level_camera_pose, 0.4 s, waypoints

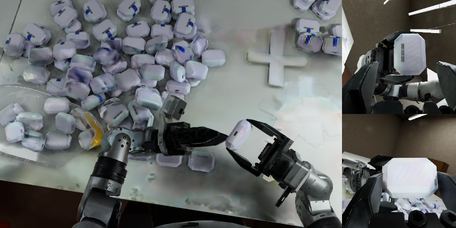R 127 553 121, -83 -33 45, 55 -34 76, 58. L 89 573 128, 91 -42 -1, -42 -90 -11, 63. Camera 732, 0 96 29, 100 0 0
R532638280417467545555466576058 L522643282591458499458410489063

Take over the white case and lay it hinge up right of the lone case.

R533638280417465544555465576018 L524643281590456501456411493064
